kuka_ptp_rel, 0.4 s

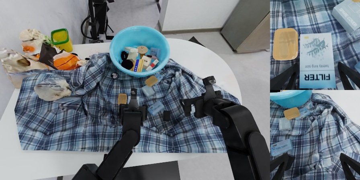R joints 16 15 -1 -123 -17 8 62, 433 -214 125, 68 19 -71, 27 -96 0, 99. L joints -7 2 -37 98 -8 33 -59, 433 28 13, 57 -2 -82, -4 -100 -1, 77. Torso joints 57. Base. Camera 219 24 568, 50 0 -87, 0 -100 0

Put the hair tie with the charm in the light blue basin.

L: PTP_REL {A1 0.80, A2 -0.77, A3 0.38, A4 4.74, A5 -2.55, A6 1.74, A7 -0.60}
L: GRIP(70.7)
